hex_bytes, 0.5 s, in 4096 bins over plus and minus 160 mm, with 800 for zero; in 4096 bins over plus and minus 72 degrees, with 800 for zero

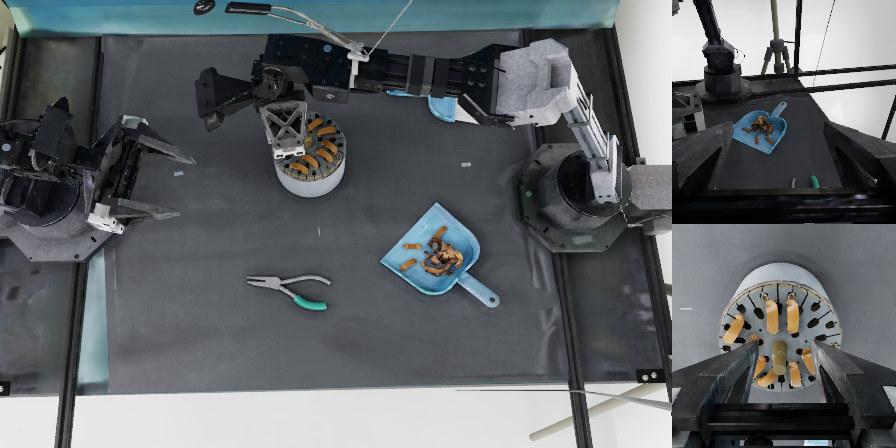R -74 833 404, -3 100 0, -16 -1 99, 38. L -202 696 254, 98 3 -19, -19 -1 -98, 67. Camera 993, 1 96 28, 100 -1 0

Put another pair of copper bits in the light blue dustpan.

7F77F39FB80F7F78026A6800800800800800800023
